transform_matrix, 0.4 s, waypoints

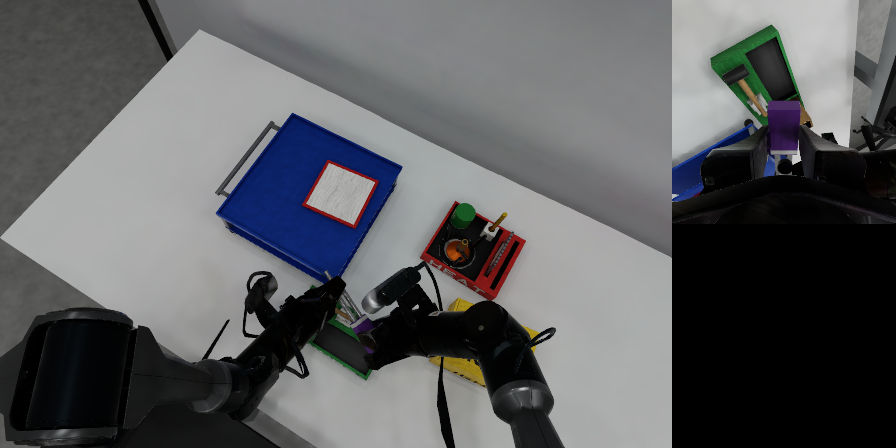R 292 7 151, -16 55 -82, -88 31 37, 27. L 323 96 155, 92 -13 -36, -31 33 -89, 7. Camera 167 1 835, 34 20 -92, 52 -86 0
right matrix: -0.455 -0.877 -0.156 0.292 -0.777 0.305 0.550 0.007 -0.435 0.372 -0.820 0.151; gripper: 0.027
left matrix: -0.234 -0.306 0.923 0.323 -0.935 0.330 -0.128 0.096 -0.265 -0.893 -0.364 0.155; gripper: 0.007

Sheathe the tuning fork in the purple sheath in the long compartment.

right matrix: -0.457 -0.876 -0.156 0.292 -0.776 0.307 0.550 0.007 -0.434 0.373 -0.820 0.151; gripper: 0.000
left matrix: -0.237 -0.308 0.921 0.319 -0.934 0.335 -0.128 0.086 -0.269 -0.891 -0.367 0.152; gripper: 0.000
